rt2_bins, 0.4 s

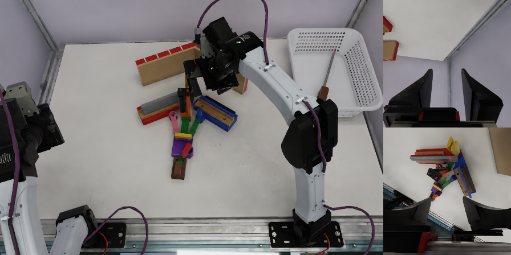R 368 -31 177, 28 41 -87, 43 -86 -27, 88. L 196 374 251, 72 26 -64, -34 94 0, 52. Camera -177 -14 929, 50 3 -87, 0 -100 -3

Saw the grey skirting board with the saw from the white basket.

0 120 138 129 131 128 135 1 128 128 128 128 128 128 106
